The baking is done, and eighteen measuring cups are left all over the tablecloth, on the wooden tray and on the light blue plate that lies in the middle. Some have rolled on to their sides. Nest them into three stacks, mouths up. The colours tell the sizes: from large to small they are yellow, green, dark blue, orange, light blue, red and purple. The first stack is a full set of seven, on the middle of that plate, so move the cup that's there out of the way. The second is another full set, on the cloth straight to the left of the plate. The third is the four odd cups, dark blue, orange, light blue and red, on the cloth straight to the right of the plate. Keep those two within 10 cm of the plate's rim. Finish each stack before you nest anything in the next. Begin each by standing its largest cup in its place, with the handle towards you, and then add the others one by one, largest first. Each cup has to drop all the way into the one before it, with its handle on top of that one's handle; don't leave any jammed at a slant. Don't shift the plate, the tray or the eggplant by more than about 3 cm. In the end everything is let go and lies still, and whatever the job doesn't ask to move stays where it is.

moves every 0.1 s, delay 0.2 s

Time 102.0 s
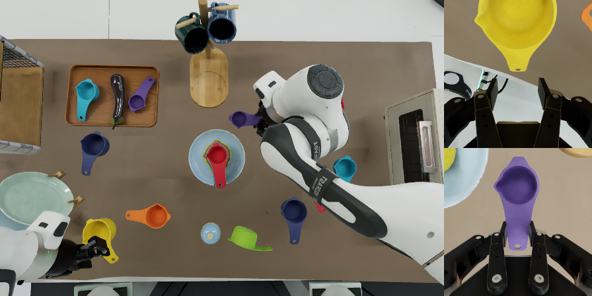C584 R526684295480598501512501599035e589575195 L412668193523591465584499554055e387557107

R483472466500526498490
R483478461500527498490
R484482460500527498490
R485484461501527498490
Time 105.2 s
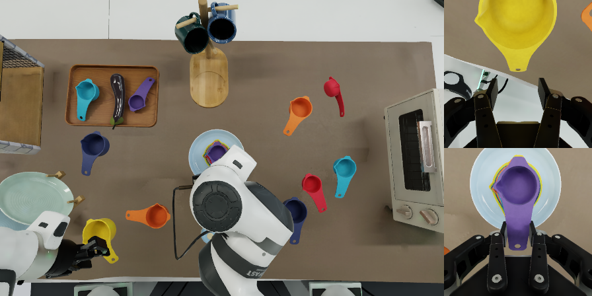C584 R496669252500599513600499510035e577560168 L412668193523591465584500554055e387557107

R499500499
hold
R501498500
R501498499
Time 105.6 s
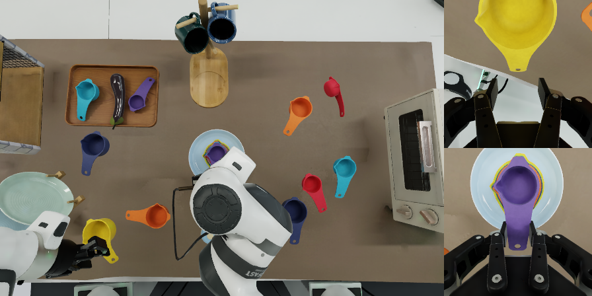C584 R495670252499599514600500509035e576560168 L412668193523591465584500554055e387557107

R501498498
R501498498
R501498498
R500498498
R500499499
hold
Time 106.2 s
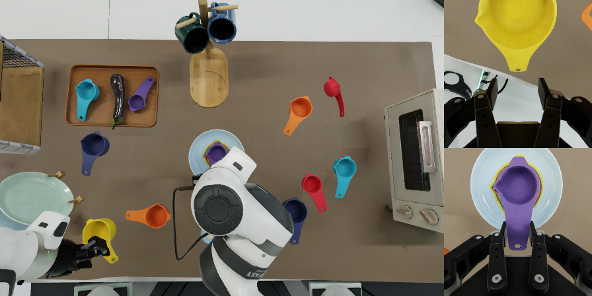C584 R495670252499599514600500509035e577560168 L412668193523591465584500554055e387557107

hold
hold
R500502500 L500503500
R500503500 L501506500
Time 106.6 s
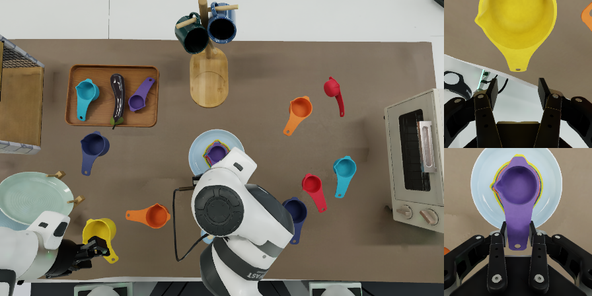C584 R495670252498599514600500509035e577559167 L412668193523591465584500554055e387557107

R500504500 L501509500
R500505500 L501512500
R499506501 L501514499
R499506501 L502515498
R498506502 L502515497
